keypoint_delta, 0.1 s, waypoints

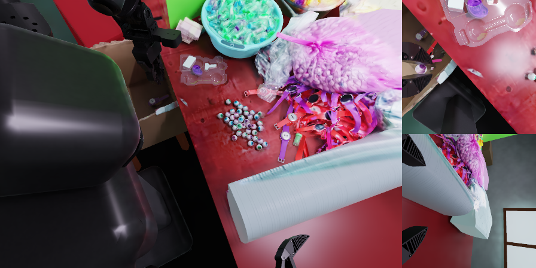R 261 534 -43, 72 26 65, 67 2 -74, 94. L -151 693 485, 14 96 -26, -38 -19 -91, 16. Camera 751, 0 93 37, 100 0 0

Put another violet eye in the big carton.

R500500500497500503503500497 L412611513502500509490496479
